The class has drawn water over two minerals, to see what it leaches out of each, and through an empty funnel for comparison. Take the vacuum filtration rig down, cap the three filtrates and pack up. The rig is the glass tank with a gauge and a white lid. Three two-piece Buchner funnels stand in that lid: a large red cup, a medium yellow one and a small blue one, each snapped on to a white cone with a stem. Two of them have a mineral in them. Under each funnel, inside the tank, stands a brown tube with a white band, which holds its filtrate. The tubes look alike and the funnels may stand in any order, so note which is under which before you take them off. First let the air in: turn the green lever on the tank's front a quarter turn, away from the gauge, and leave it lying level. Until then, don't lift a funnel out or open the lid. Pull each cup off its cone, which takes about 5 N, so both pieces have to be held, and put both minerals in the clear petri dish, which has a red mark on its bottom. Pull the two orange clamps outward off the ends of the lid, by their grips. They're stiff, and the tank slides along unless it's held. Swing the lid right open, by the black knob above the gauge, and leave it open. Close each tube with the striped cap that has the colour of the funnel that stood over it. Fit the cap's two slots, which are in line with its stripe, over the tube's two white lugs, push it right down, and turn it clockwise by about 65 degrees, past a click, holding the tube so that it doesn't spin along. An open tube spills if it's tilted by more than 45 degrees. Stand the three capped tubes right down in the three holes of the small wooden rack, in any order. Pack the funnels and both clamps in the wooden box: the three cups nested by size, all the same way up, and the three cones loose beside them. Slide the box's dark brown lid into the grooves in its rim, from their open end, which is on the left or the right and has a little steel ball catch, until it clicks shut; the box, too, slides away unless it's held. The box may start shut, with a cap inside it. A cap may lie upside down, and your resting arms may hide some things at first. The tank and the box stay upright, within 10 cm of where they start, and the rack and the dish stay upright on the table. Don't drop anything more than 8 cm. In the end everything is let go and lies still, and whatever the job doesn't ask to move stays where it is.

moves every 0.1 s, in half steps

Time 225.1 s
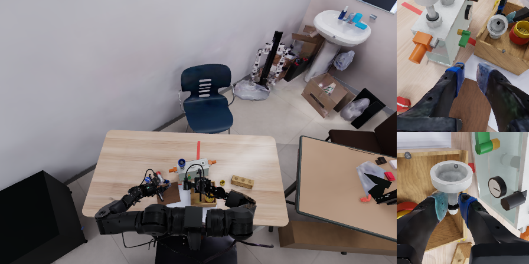C557 R501805357481592534498466594012e559759315 L465790354575548546552500415013e410729292

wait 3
R502502500
R502504502
R502514502
R500522500
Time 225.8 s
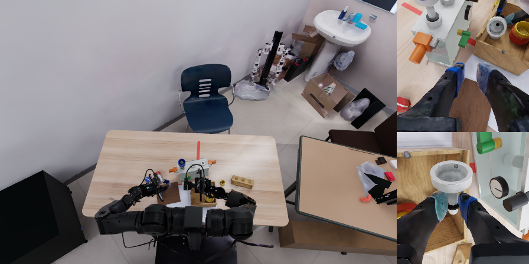C557 R501806357481592533498466594012e559759315 L465789354575547546552500415013e410729292

R502540498
R500554496
R502562494
R498560494
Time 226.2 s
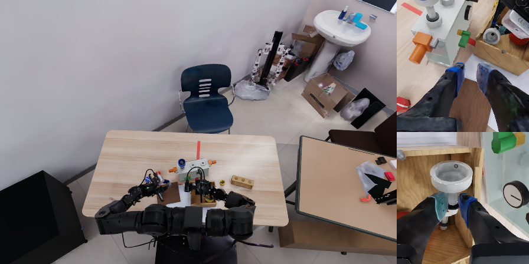C557 R502816358482592534499465594012e559760314 L465789354575547546552499415013e410729292

R498550494
R498542494
R496528496
R498518494e489510484
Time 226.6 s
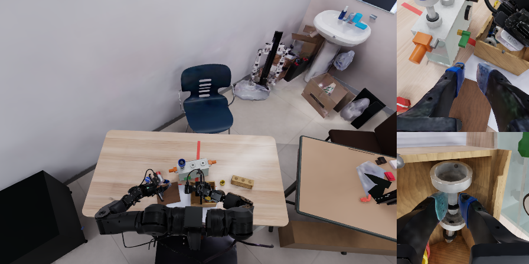C557 R502823357482592534498465594012e557761313 L465789354575547546552499415013e410729292

R496508494e491510486
R496504494
R496500500
hold
R496500498
R496500498
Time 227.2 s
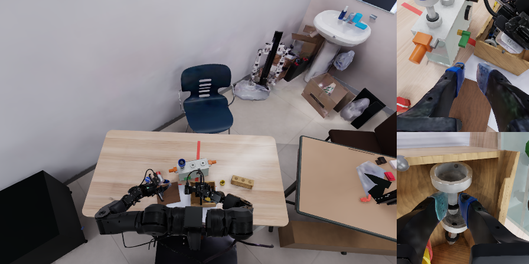C557 R502824357482592534499465594012e556762312 L465789354575547546552499415013e410729292

hold
hold
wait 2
R500500500500500500514
R500500500500500500511
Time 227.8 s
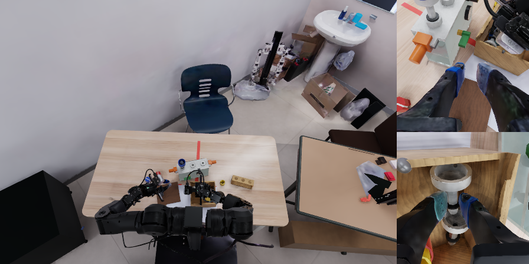C557 R502824357482592534499466594013e556762312 L465789354575547546552499415013e410729292

R500500500500500500508
hold
hold
hold
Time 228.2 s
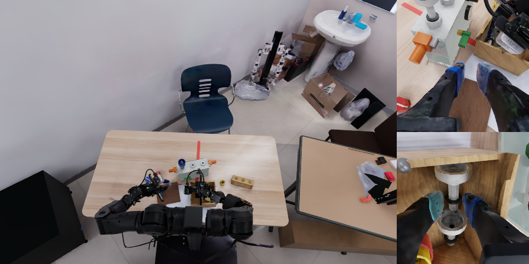C557 R502824357482592534499466594022e556762312 L465789354575547546552499415013e410729292

R500482502
R502466502
R500436504
R504418508
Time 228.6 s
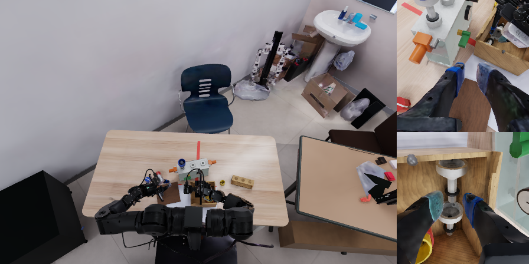C557 R502816356482593532498467594022e558761312 L465789354575547546552499415013e410729292

R487422519507512522500
R477438525512522542500
R477458527512530553500
R473466527513532559500
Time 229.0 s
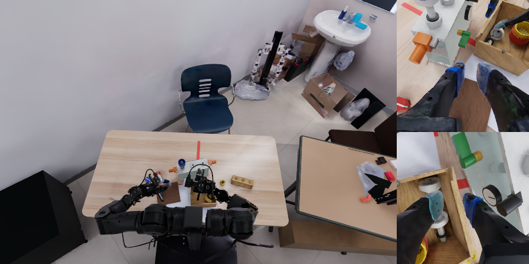C557 R496804361461582543523464590022e561761308 L465789354575547546552499415013e410729292

R473470529513534563500
R475472529513536563500
R475474529513536561500
R475476529511536562500
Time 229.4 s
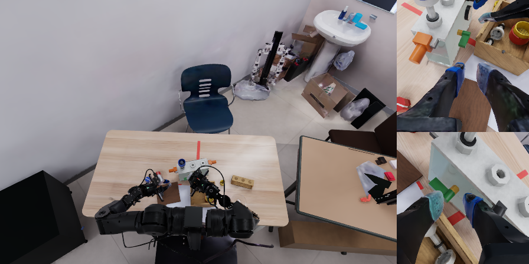C557 R490797367442553562559474577022e561764300 L465789354575547546552499415013e410729292

R471472529511534564500
R473474529513534563500
R481482523508528550500
R487492517504522536500
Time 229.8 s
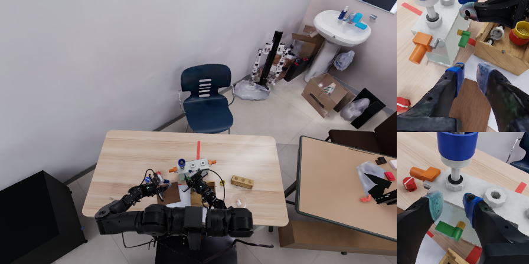C557 R485792372441524577579497562022e553767295 L465789354575547546552499415013e410729292

R496496510503512518500
R500502504500504504500
R502502502
hold
hold
R504500502
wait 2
R496504510
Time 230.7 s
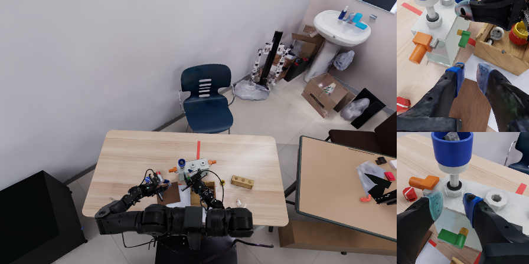C557 R484792373442520579581500559022e550768295 L465789354575547546552499415013e410729292

R489506519
R477506531
R470506541
R475506533
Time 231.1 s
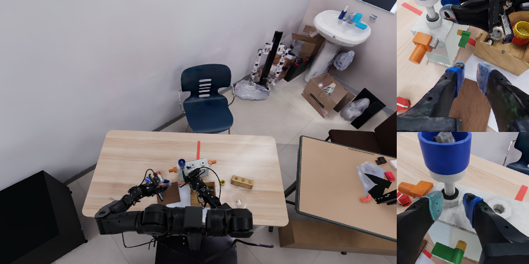C557 R481793379444521580582500558022e546768299 L465789354575547546552499415013e410729292

R483504523
R490502508
R494498502
R498502498e511496512
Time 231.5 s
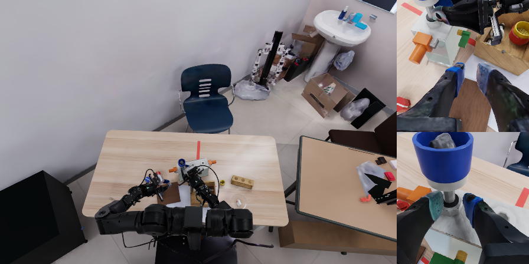C557 R479794381444521580582501558022e544768301 L465789354575547546552499415013e410729292

Re511496514
R496500498502496498479
R498500500502498498479
R502498502502500498489
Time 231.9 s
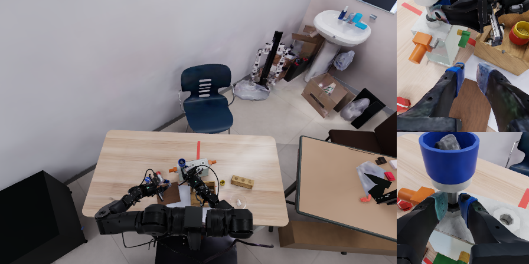C557 R479794381442520579581501559012e545767303 L465789354575547546552499415013e410729292

R500496500500500500489
R502488500500500500489
R500480502
R500474502
R500472500e516496509
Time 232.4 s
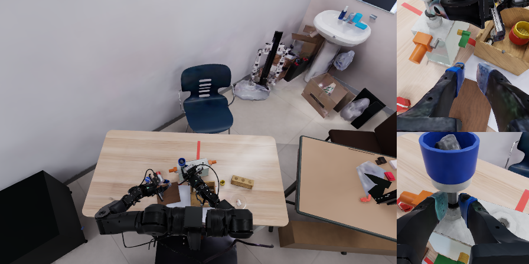C557 R479791381443522579581501559012e546767303 L465789354575547546552499415013e410729292

R500462500e521494511
R500454502
R500446502
R500444498
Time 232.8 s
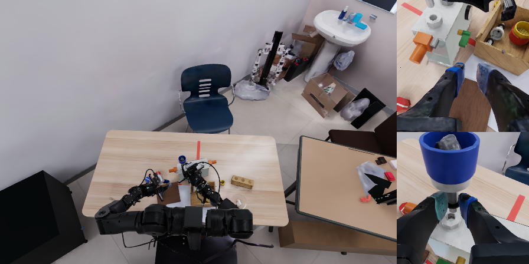C557 R480785382443522579581500558012e549766304 L465789354575547546552499415013e410729292

R537468486502494494490
R569494475501490486490
R605518465499488476490
R612524457499486474490
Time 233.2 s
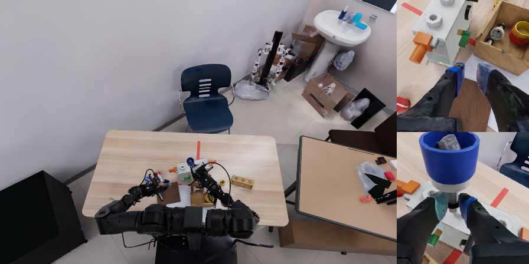C557 R495784377442529576577490563012e564762300 L465789354575547546552499415013e410729292

R620524459501486474490
R616528457501484474490
R618532457499484472490
R618536457499486470490e562436461
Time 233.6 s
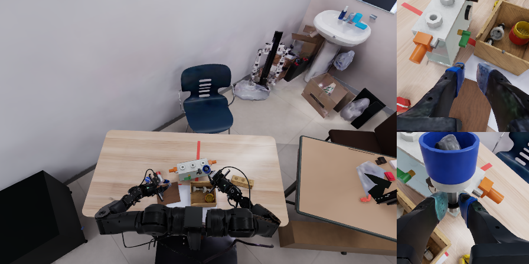C557 R517789370441539571568477569012e581752294 L465789354575547546552499415013e410729292

R616540457499486470490e549438466
R616544457499484470490
R620548457497484470490
R620548457497486470490
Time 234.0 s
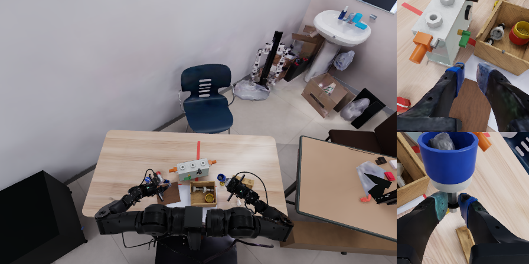C557 R543798361444552564553463577012e590738289 L465789354575547546552499415013e410729292

R620550455497486470490
R620554451497486468490
R622552452497486468490
R620550451495486470490
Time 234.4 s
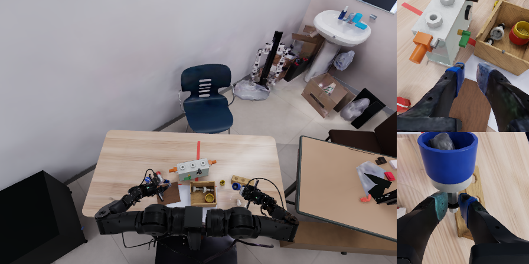C557 R563806354449562559537455581012e592732288 L465789354575547546552499415013e410729292

R610546461498490464490
R597544468500492458490
R553540480506494446490
R522540489509498436490
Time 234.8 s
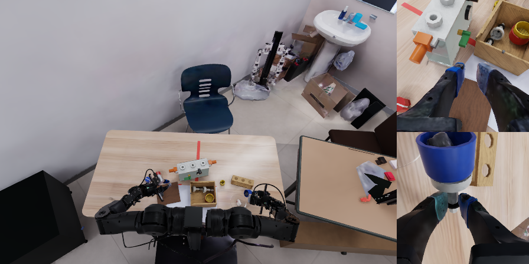C557 R584815349474577559513442581012e593732287 L465789354575547546552499415013e410729292

R486530493513498437490e495514484
R478524493513498439490e489530482
R476510493512498447490
R478496497510498454490
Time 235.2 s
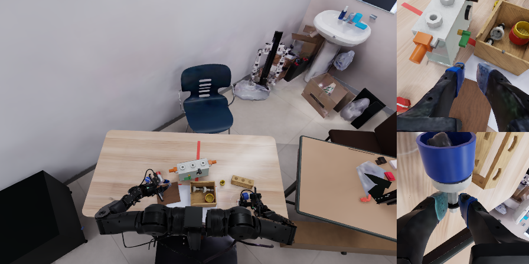C557 R583819348508575566484436575012e591736285 L465789354575547546552499415013e410729292

R480488495508500458490
R476486493508500462490
R476484497508498462490
R478484495508498462490
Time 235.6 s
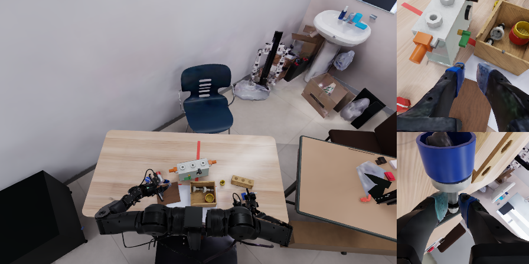C557 R581815348529565570465439571012e588741284 L465789354575547546552499415013e410729292

R476484497508498462490
R476484497508500460490
R478490497507500470490
R482494497503500478490
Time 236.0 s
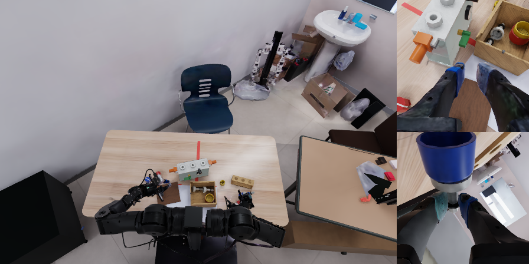C557 R577812347544552573451445568012e584748283 L465789354575547546552499415013e410729292

R494498496501500488490
R496500500
hold
R496502498
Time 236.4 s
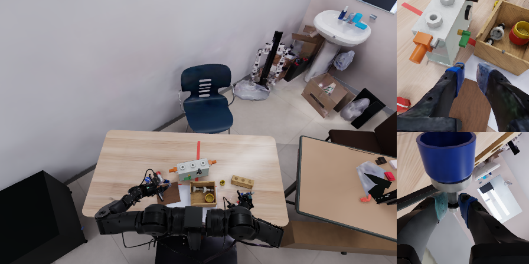C557 R577812347546550573449447568012e583749283 L465789354575547546552499415013e410729292

R496502498
R496502498
hold
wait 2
R482494501497500512490 L522492499500506498500
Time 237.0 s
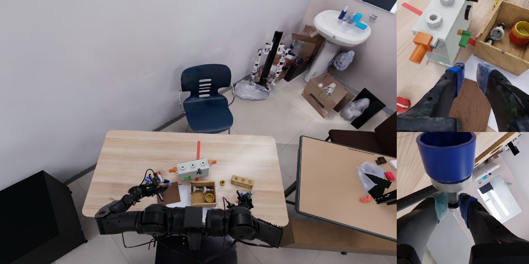C557 R576812347546550573449447568012e583749283 L465789354575547546552499415013e410729292

R462488502495500524490 L544484498500510496500
R428478505494500548490 L586468496500518492500
R408470506491500562490 L612458493500524490500
R394462509493500568490 L628448492501528486500
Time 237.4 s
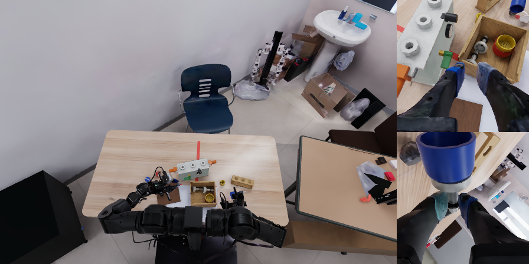C557 R561808347525567570470437572012e585746283 L480785353582546535541496409013e412735294

R394460509493500568490 L626448494501528486500
R394462509493500570490 L608454493501524488500
R396458511493500570490 L588460496502520490500
R396458511493500568490 L550476498502512494500
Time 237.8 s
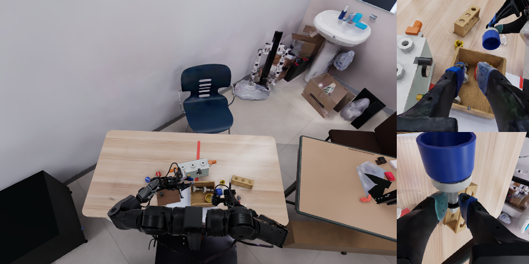C557 R540802348490576564502436577012e585745283 L499777352589540523528494404013e417744300

R396458513495500568490e484520491 L522488499e501496518
R396458513495502568490e477530489 L504498500e495486512
R398462509491502568490
R420470506492500554490 L498496504
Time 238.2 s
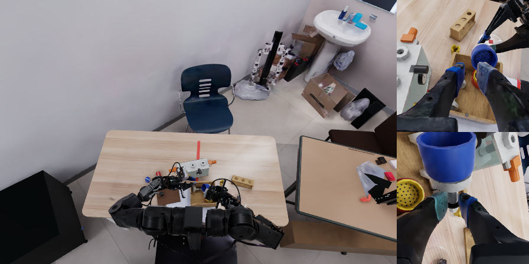C557 R521796349460568561528446579012e582749282 L500777352589539521526494404013e418744302

R444476509496500538490
R476488505499502518490
R492494504500502508490
hold
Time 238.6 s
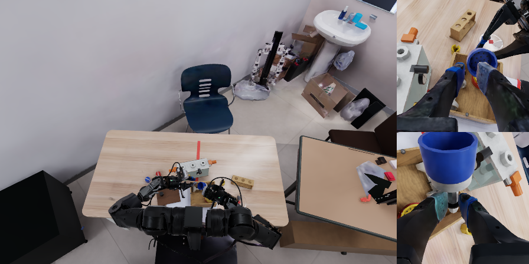C557 R515793350449562560537453580012e580752283 L500777352589539521526494404013e417744302

hold
R500496502
hold
hold
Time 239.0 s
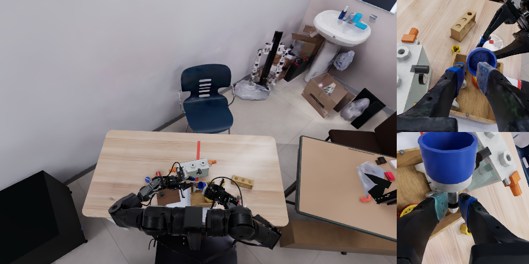C557 R515793350449562560537453580012e580752283 L500776352589539521526494404013e417744302

hold
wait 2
L506508502
L512516505
L526526507498500498500
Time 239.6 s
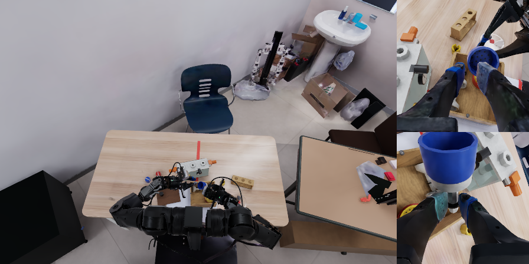C557 R515793350449562560537453580012e580752282 L501778353589540522526494404013e419745303

L534534508
L530530505
L522522503e513510519
L512510503e503498518
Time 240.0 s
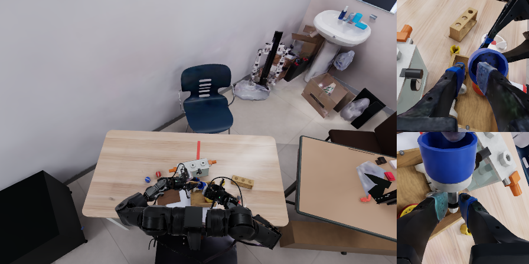C557 R515793350449562560537453580012e580752282 L506784353590539521526492404013e422749305

L506504502
L502500502500500500487
L502500500498500500487
L500500502500500500494
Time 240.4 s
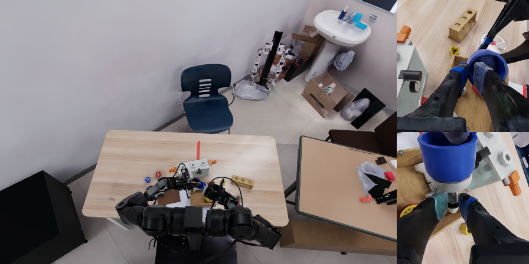C557 R515793351449561560538453580012e580752282 L506783354590539521526492404006e422748307

L500500500500500500494
R504508500 L494494498500500500494
R510512500 L490488496e486478505
R516516499 L484482495e480472505
R528524501496502496490 L482478497500500504494
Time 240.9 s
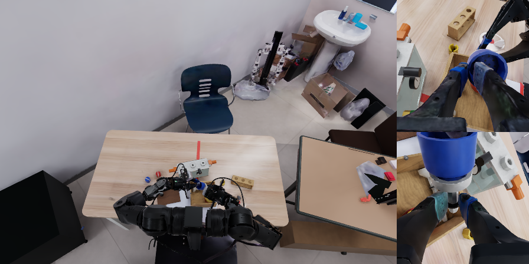C557 R514793350445559559538454581012e580751282 L505783353590540520526492404006e420746307

R568526503482506505490 L494498492495500524494
R590516498471506521490 L509518488492500542494
R620514499463510528490 L539540480490500554494
R628514496455510532490 L565562473489500561494
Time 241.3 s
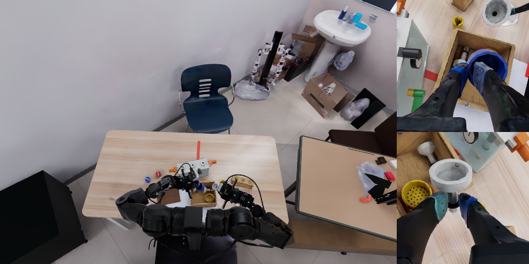C557 R532796349437561548547481586012e588741282 L506789352570569520532495405006e425747313

R614512501463510524490 L579572468487502561494
R592508504475510517490 L579574474487502559494
R546502504486504511490 L555568484492502540494
R520504503 L534560490495502522494e568536499
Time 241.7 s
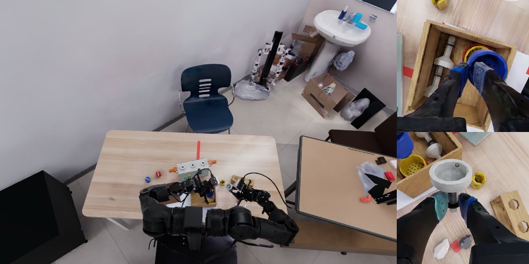C557 R547798349433562541552501585012e591735284 L518803348543589515532500405006e444756323

R504500502e507486512 L508550498496500510494e533530478
R500500500e509484514 L506538490
L502520490
L502508494
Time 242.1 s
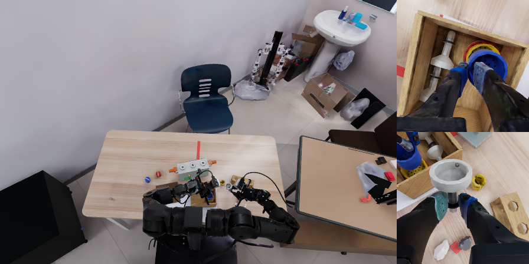C557 R546798349432561540552501586012e592733286 L518809347539591514533500405006e447759321

L504502494
L504502494
L504500494
L504500494
L504500496
L502500496
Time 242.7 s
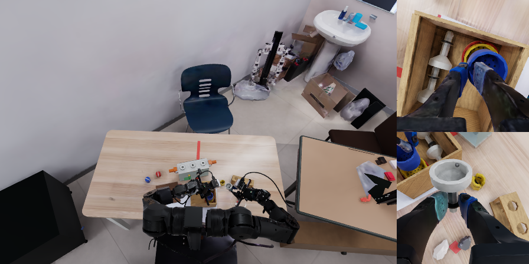C557 R547798349432561540552501586012e592733286 L518809347539591513532500405006e447759321

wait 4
L500502502
hold
L502504500500500502494
L502506500e512512489
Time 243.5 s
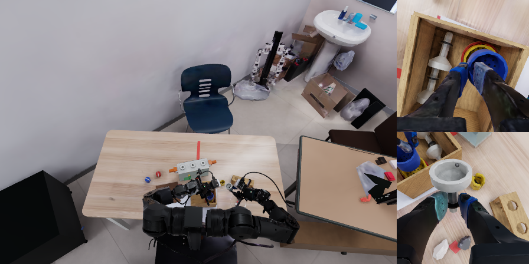C557 R547798349432561540552501586012e592733286 L519809347540591513532500405006e448759321

L504506500e511514485
L502510498
L500516498
L498522500
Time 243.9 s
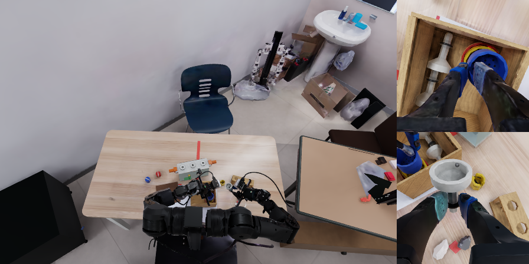C557 R547798349432561540552501586012e592733286 L519811347539591513532500405006e449761319

L500526498
L500526498
L500520498
L500518496e509510486
